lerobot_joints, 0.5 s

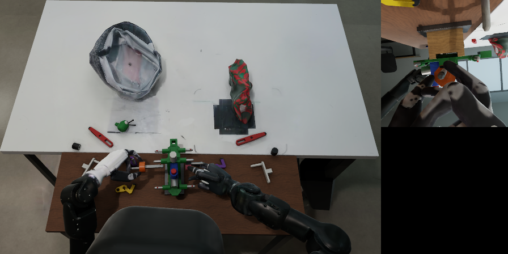R joints -43 -38 61 -7 102 12 -30, 447 -21 102, 52 74 41, 66 -5 -75, 31, tips -75 87 152, -81 138 161, -83 101 130, -110 121 131, -96 103 84. L joints -22 8 12 -21 48 20 -68, 434 131 105, 3 -96 -28, 100 0 10, 31, tips 65 96 155, 69 148 160, 74 111 130, 101 133 132, 88 112 84. Camera 28 -40 1102, 49 2 -87, 5 -100 1
{"right_j1.pos": -43.2, "right_j2.pos": -37.9, "right_j3.pos": 61.0, "right_j4.pos": -6.9, "right_j5.pos": 102.5, "right_j6.pos": 12.2, "right_j7.pos": -30.3, "right_grip.pos": 37, "right_thumb_x.pos": -74.6, "right_thumb_y.pos": 87.3, "right_thumb_z.pos": 151.9, "right_index_x.pos": -80.7, "right_index_y.pos": 138.3, "right_index_z.pos": 161.2, "right_middle_x.pos": -82.8, "right_middle_y.pos": 101.5, "right_middle_z.pos": 129.6, "right_ring_x.pos": -110.3, "right_ring_y.pos": 120.8, "right_ring_z.pos": 130.8, "right_little_x.pos": -96.5, "right_little_y.pos": 103.3, "right_little_z.pos": 84.4, "left_j1.pos": -22.4, "left_j2.pos": 7.9, "left_j3.pos": 11.5, "left_j4.pos": -21.2, "left_j5.pos": 47.8, "left_j6.pos": 20.0, "left_j7.pos": -67.8, "left_grip.pos": 35, "left_thumb_x.pos": 65.4, "left_thumb_y.pos": 95.6, "left_thumb_z.pos": 154.7, "left_index_x.pos": 69.4, "left_index_y.pos": 147.6, "left_index_z.pos": 159.9, "left_middle_x.pos": 73.8, "left_middle_y.pos": 110.9, "left_middle_z.pos": 130.0, "left_ring_x.pos": 101.2, "left_ring_y.pos": 132.7, "left_ring_z.pos": 132.2, "left_little_x.pos": 88.4, "left_little_y.pos": 111.7, "left_little_z.pos": 83.6}

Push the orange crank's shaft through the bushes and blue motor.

{"right_j1.pos": -44.0, "right_j2.pos": -36.8, "right_j3.pos": 62.7, "right_j4.pos": -7.4, "right_j5.pos": 102.6, "right_j6.pos": 10.4, "right_j7.pos": -31.6, "right_grip.pos": 0, "right_thumb_x.pos": -74.6, "right_thumb_y.pos": 87.2, "right_thumb_z.pos": 151.9, "right_index_x.pos": -80.7, "right_index_y.pos": 138.2, "right_index_z.pos": 161.2, "right_middle_x.pos": -82.8, "right_middle_y.pos": 101.5, "right_middle_z.pos": 129.6, "right_ring_x.pos": -110.3, "right_ring_y.pos": 120.8, "right_ring_z.pos": 130.8, "right_little_x.pos": -96.5, "right_little_y.pos": 103.3, "right_little_z.pos": 84.4, "left_j1.pos": -22.7, "left_j2.pos": 7.0, "left_j3.pos": 11.1, "left_j4.pos": -21.6, "left_j5.pos": 48.6, "left_j6.pos": 20.4, "left_j7.pos": -68.2, "left_grip.pos": 0, "left_thumb_x.pos": 65.4, "left_thumb_y.pos": 95.4, "left_thumb_z.pos": 154.8, "left_index_x.pos": 69.4, "left_index_y.pos": 147.7, "left_index_z.pos": 159.9, "left_middle_x.pos": 73.7, "left_middle_y.pos": 110.9, "left_middle_z.pos": 130.0, "left_ring_x.pos": 101.2, "left_ring_y.pos": 132.7, "left_ring_z.pos": 132.2, "left_little_x.pos": 88.4, "left_little_y.pos": 111.7, "left_little_z.pos": 83.6}
